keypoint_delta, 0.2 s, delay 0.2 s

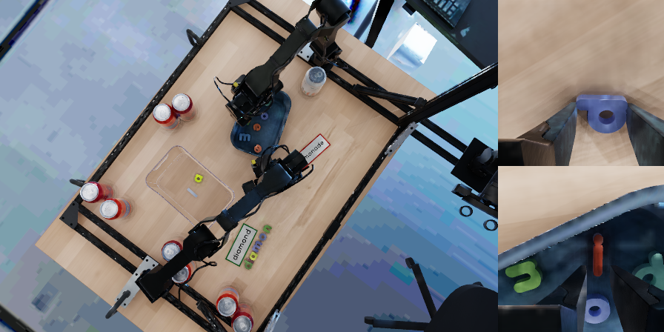R 30 1182 329, -3 100 4, 70 -1 71, 15. L 79 1205 68, -1 100 -1, 92 1 39, 31. Camera 1218, 1 99 11, 100 -1 0

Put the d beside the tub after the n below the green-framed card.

R500500500503500503497500497 L500497497487500494512500506
